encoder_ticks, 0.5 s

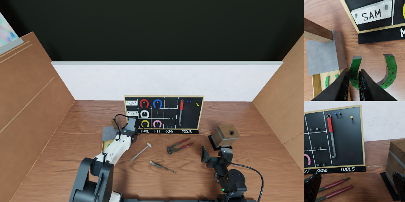R joints 4 2 0 -3 0 6, 244 -239 188, 100 5 -9, 4 -99 -10, 94. L joints -13 88 52 -23 -24 5, 367 244 124, 55 31 -77, -4 -91 -40, 11. Camera -44 65 849, 69 3 -72, 2 -100 -2
2092,2069,2053,2009,2046,2118,94,1900,3050,2640,1784,1774,2101,11

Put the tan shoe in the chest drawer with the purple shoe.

2092,2069,2053,2009,2046,2118,94,2212,3197,2931,1363,1995,2226,0
